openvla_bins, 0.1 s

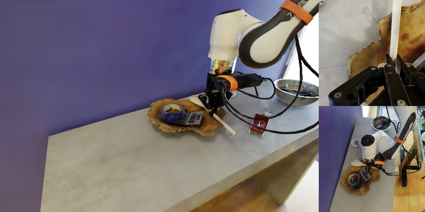R 206 27 650, 3 85 53, -96 17 -23, 9. Camera 436, -2 -84 -54

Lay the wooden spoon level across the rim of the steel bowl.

128 121 124 128 128 128 0
